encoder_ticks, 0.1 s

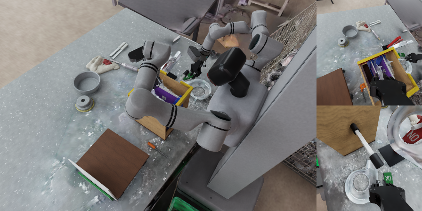R joints 21 63 -118 -100 -101 -67 152, 298 -286 72, 14 22 -97, 84 -54 0, 23. L joints -84 -58 126 93 78 85 -225, 353 85 295, 21 -19 -96, -43 -90 9, 25. Camera -27 595 1090, 31 -46 -83, -83 -56 0
2283,2763,701,915,901,1290,3774,23,1094,1385,3482,3112,2938,3015,-515,25

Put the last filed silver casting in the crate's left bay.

2264,2783,701,913,871,1298,3790,23,1133,1392,3428,3081,2926,3028,-416,25
